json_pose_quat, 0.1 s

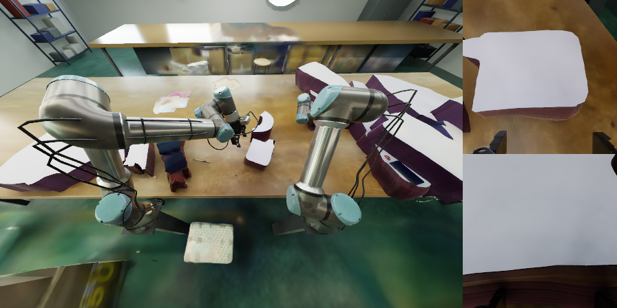R 726 -655 20, 15 -53 -83, -96 -27 0, 88. L 393 -77 171, -16 -34 -93, -91 43 0, 88. Camera -118 -18 777, 57 1 -82, 0 -100 -1
{"right": {"position": [0.726, -0.655, 0.020], "rotation": [0.173, 0.764, -0.577, 0.231], "gripper": 0.088}, "left": {"position": [0.393, -0.077, 0.171], "rotation": [0.162, 0.526, -0.829, 0.103], "gripper": 0.088}}

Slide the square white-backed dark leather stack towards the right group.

{"right": {"position": [0.733, -0.680, 0.018], "rotation": [0.177, 0.754, -0.589, 0.229]}}
